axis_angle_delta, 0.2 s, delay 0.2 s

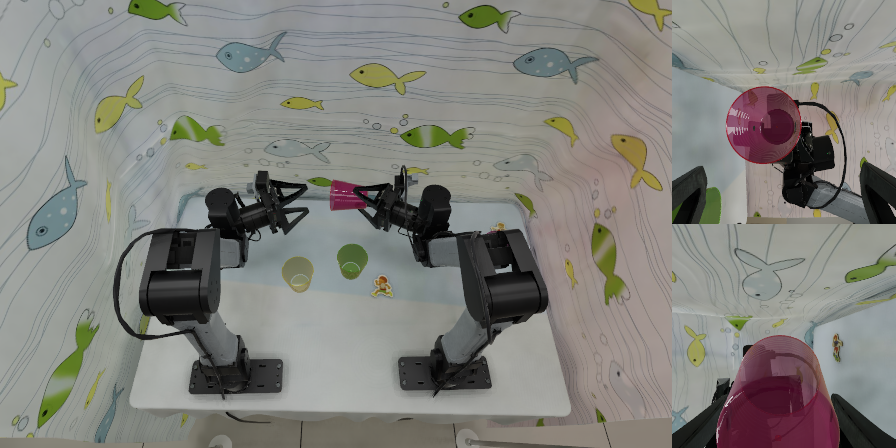R 371 -50 174, 49 86 -10, 0 -11 -99, 60. L 357 87 187, 39 -92 -1, -2 -2 100, 96. Camera -108 27 891, 50 -2 -87, -2 -100 2

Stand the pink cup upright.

right position: -1.0 2.6 1.6; rotation: 0.57 0.09 0.81 11.3; gripper: 5.6
left position: 0.7 -0.5 0.3; rotation: -0.44 0.38 -0.81 3.2; gripper: 9.6
